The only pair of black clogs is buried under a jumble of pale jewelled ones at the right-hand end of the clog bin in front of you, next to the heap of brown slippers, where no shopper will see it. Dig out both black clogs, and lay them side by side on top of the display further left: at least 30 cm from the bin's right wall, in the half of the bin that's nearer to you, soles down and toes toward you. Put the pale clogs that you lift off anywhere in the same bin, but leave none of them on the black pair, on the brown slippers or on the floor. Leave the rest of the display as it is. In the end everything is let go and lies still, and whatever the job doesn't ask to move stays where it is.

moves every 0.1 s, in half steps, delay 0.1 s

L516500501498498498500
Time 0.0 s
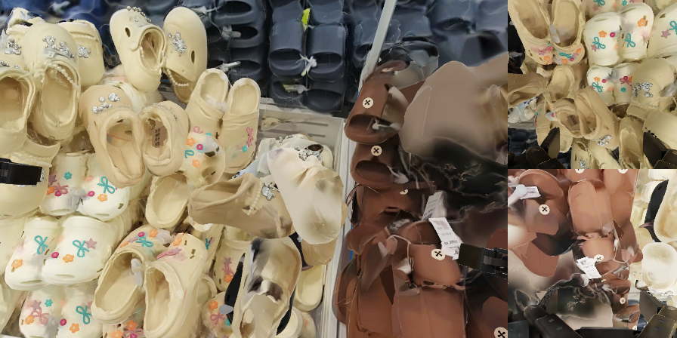C560 R588658307507589545402497521087 L409655343510588547402500520088

L533498502497496495500
L564496505494494491500
L581494506492492489500
L593494508489490488500
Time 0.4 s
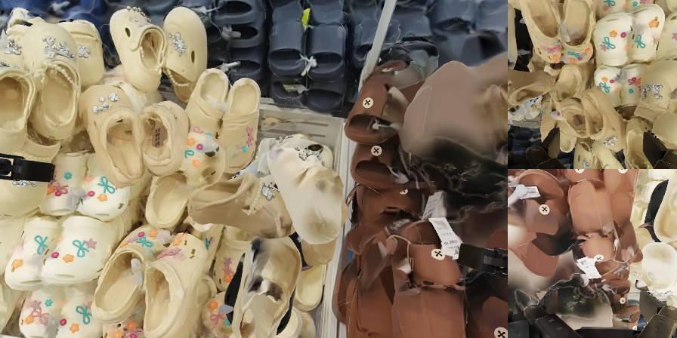C560 R588658307507589545402497521087 L416655343512589545402504517088

L591494506489490488500
L573496506492492489500
L556496503495494493500
L525498501
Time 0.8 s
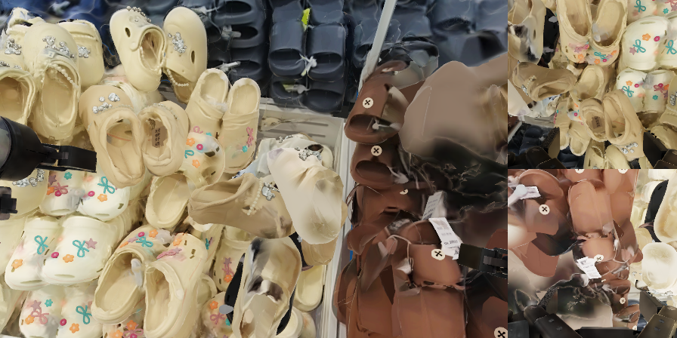C560 R588658307507589545402497521087 L431654344516590540401512511088

L512498500
hold
hold
L515500501
L531500504500496500500
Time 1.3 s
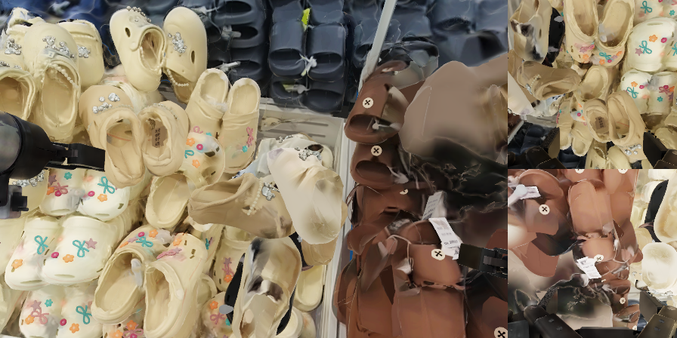C560 R588658307507589545402497521087 L434654344516590540401513510088

L564502505502492502500
L585502507502490502500
L609502507503488504500
L618502509503488504500
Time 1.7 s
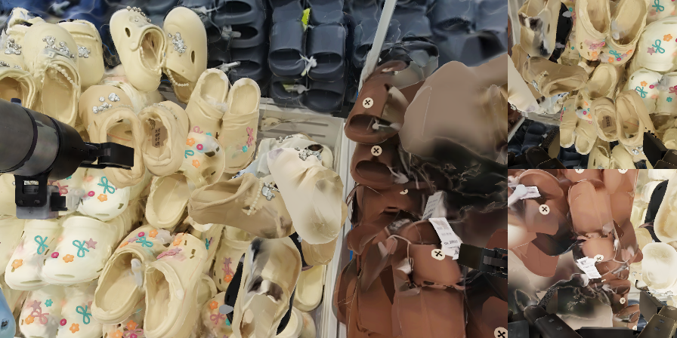C560 R588658307507589545402497521087 L446654345513590542401512506088

L614502508505488503500
L602502508504490501500
L573502506502492502500
L554502505500494502500
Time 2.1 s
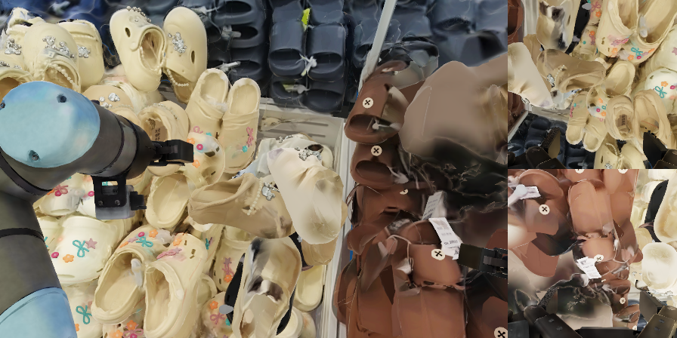C560 R588658307507589545402497521087 L465655346509589544401510499088

L525500503
L513498502
hold
hold
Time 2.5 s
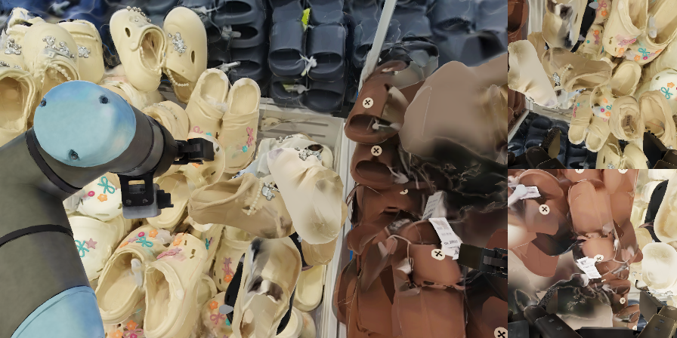C560 R588658307507589545402497521087 L470655347507589545401510497088

hold
L516504501500498500500
L531510502500496500500
L562520504498492502500
L581526506497492505500
L606534507495490507500
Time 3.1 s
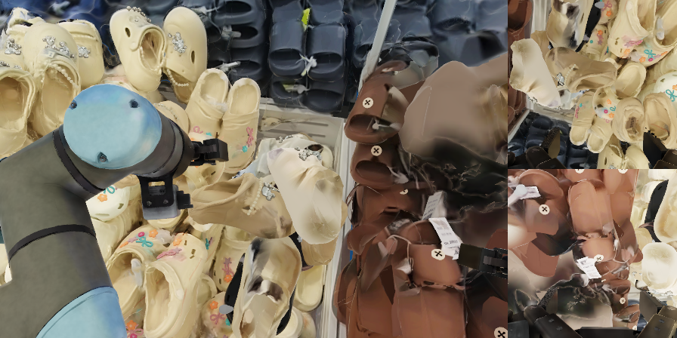C560 R588658307507589545402497521087 L477657347505590544401509494088

L614536508495488507500
L610534509495488507500
L597532507497490507500
L571524506497492505500
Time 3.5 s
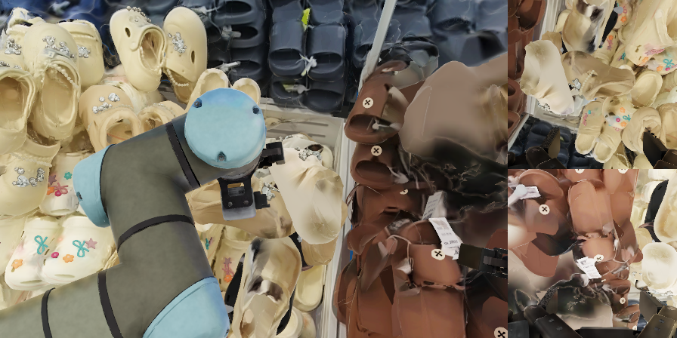C560 R588658307507589545402497521087 L497663349498591542401504486088

L552518504498494502500
L525508501
L510504500
hold
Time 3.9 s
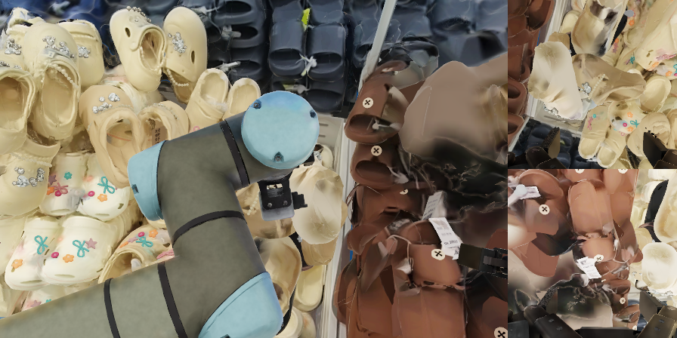C560 R588658307507589545402497521087 L505666349495591541401502483088

hold
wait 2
L513514504498500502467
L526526509496500503467
L552548516495500505469
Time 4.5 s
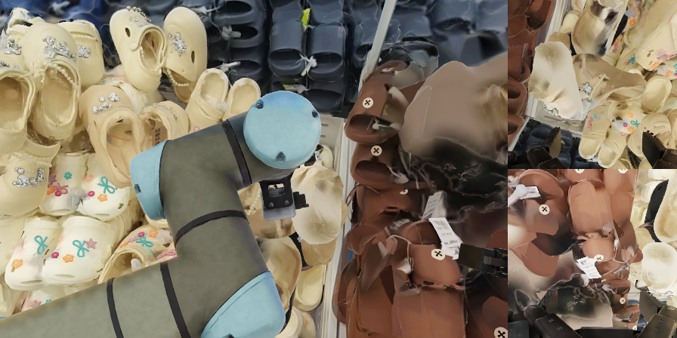C560 R588658307507589545402497521087 L506667350495591540401502483078

L568560523493500505485
L587580527491500508500
L596588532489502508500
L600594533489502508500
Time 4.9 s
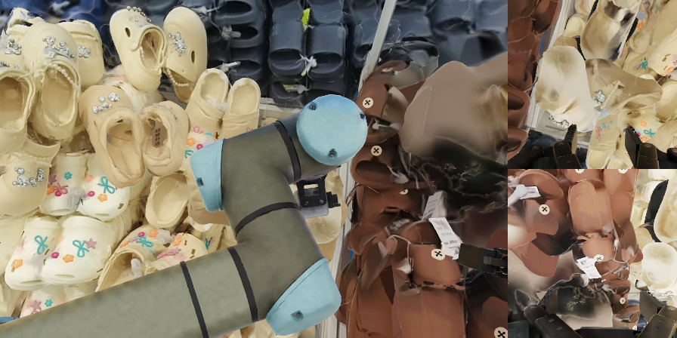C560 R588658307507589545402497521087 L519679354491593536401497483055

L600592533489502508500
L600594533490500510500
L600594533490500510500
L584590530491500508500
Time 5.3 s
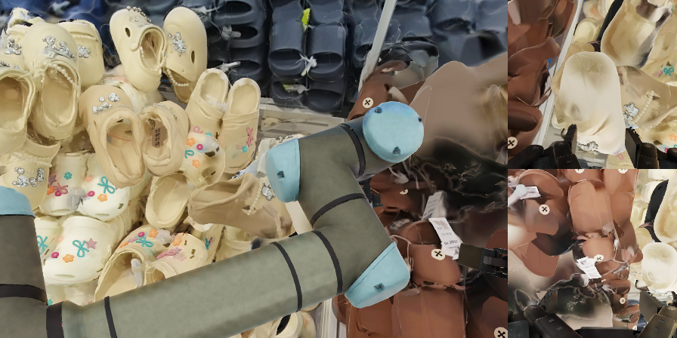C560 R588658307507589545402497521087 L538696360486594530402490485055

L567586527491502506500
L539570521495502503500
L526554517496500503500
L508528509
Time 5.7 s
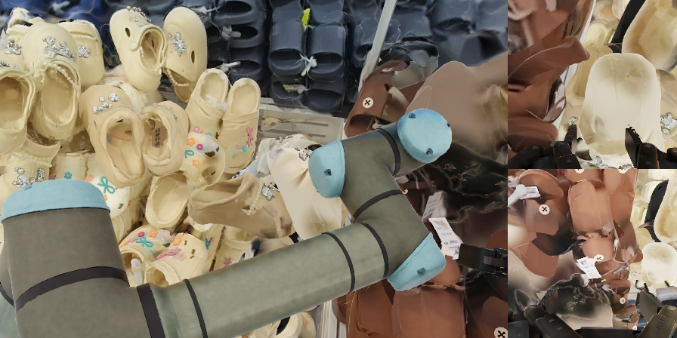C560 R588658307507589545402497521087 L549710365483595526402486486055

L503514504
hold
hold
L500522508
L499542515500496500500
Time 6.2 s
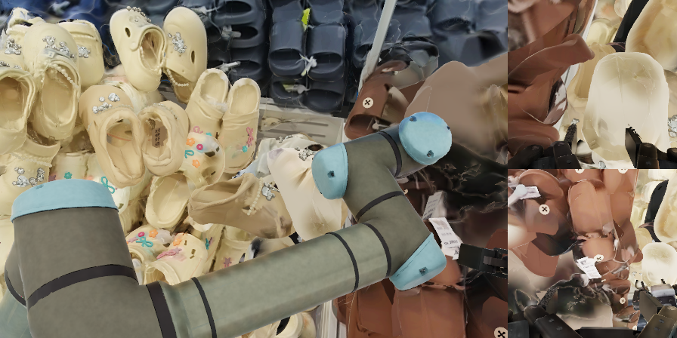C560 R588658307507589545402497521087 L550713366482595526402486486055

L495568524498494502500
L491576524498494502500
L488572521
L489562515
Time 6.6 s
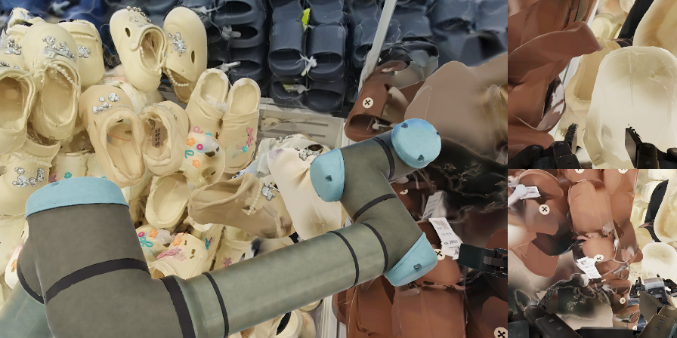C560 R588658307507589545402497521087 L549724370481595525403485483055

L490548510
L492542510
L495524505
L494518501
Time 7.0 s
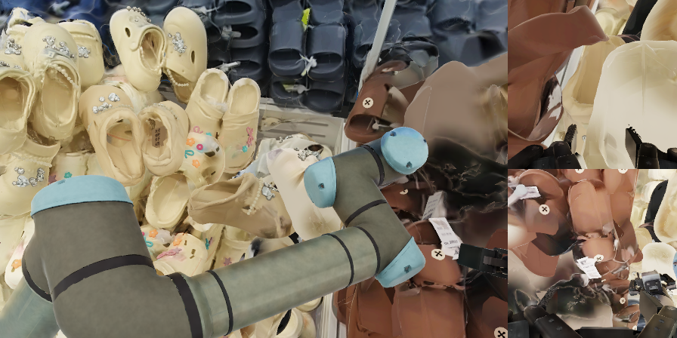C560 R588658307507589545402497521087 L548731372481595525403486483055

L496510501
L496508501
L496508501
L496508501
L496508501
L496508501
L496508501
L496508501
L496508501
L496508501
L496508501
L496508501500500502460
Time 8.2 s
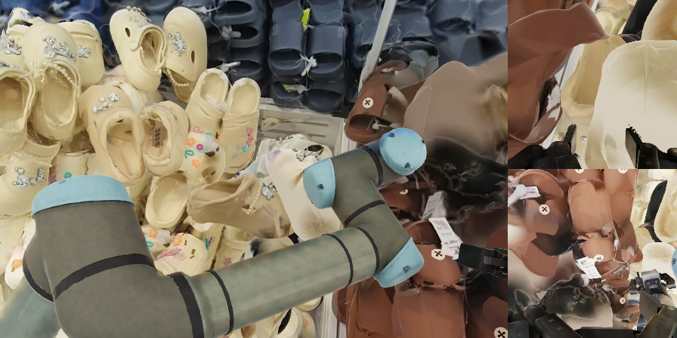C560 R588658307507589545402497521087 L547732372481595525403485483056

L496508501500500502460
L496506499500500502460
L497504496500500500462
L497502496500500500475
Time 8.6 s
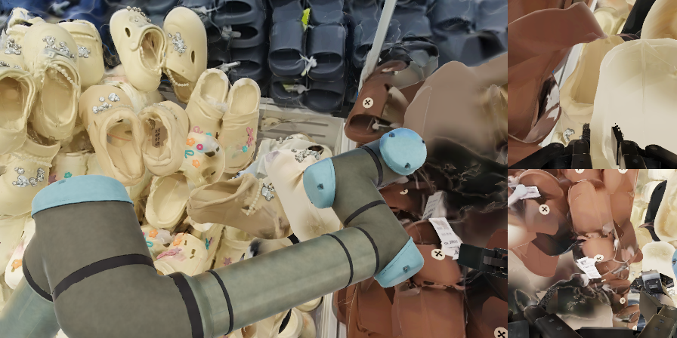C560 R588658307507589545402497521087 L547732372481595525403485483025

L497500496500500500476
L498500498498500502476
hold
hold
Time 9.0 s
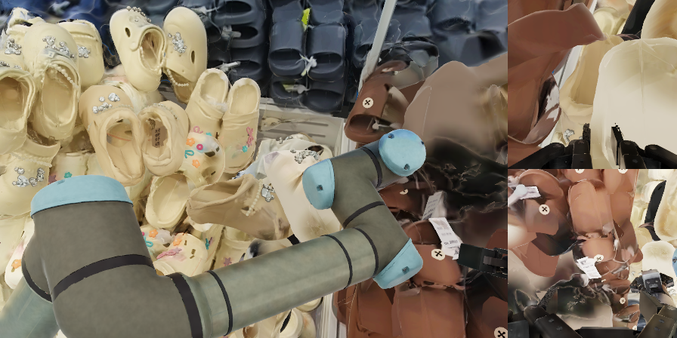C560 R588658307507589545402497521087 L547732372481595525403485483025

hold
hold
L498482500
L496462503
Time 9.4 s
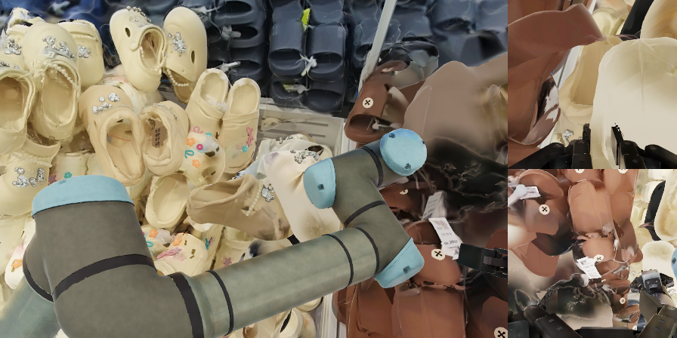C560 R588658307507589545402497521087 L547732371480595525403484483024

L493438505
L491426508
L484420511
L476418515
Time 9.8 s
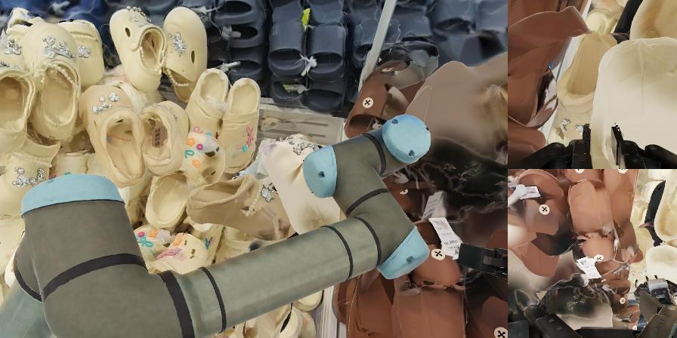C560 R588658307507589545402497521087 L545722372480595524403484483024

L461410520
L452404526
L456416523
L467436519
